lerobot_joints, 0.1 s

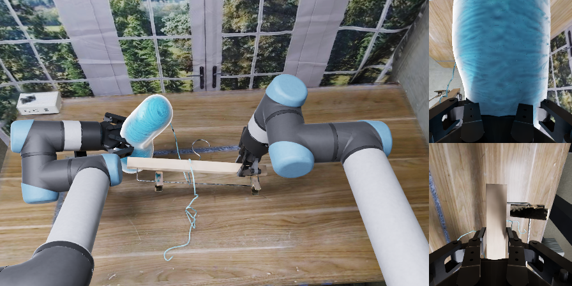R joints -181 -84 94 -99 -75 89, 529 -59 289, -1 26 -97, -100 -1 0, 27. L joints -177 -66 98 -144 -154 -109, 640 204 288, 22 -88 -41, 98 20 8, 40. Camera 42 46 1131, 55 -4 -83, -7 -100 0
{"right_j1.pos": -180.9, "right_j2.pos": -84.5, "right_j3.pos": 94.1, "right_j4.pos": -99.2, "right_j5.pos": -74.8, "right_j6.pos": 88.7, "right_grip.pos": 32, "left_j1.pos": -176.6, "left_j2.pos": -66.4, "left_j3.pos": 98.5, "left_j4.pos": -143.9, "left_j5.pos": -153.6, "left_j6.pos": -108.7, "left_grip.pos": 47}

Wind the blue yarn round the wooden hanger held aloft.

{"right_j1.pos": -181.2, "right_j2.pos": -84.7, "right_j3.pos": 92.7, "right_j4.pos": -97.5, "right_j5.pos": -74.8, "right_j6.pos": 88.4, "right_grip.pos": 0, "left_j1.pos": -176.2, "left_j2.pos": -66.7, "left_j3.pos": 100.0, "left_j4.pos": -144.8, "left_j5.pos": -153.7, "left_j6.pos": -108.0, "left_grip.pos": 0}
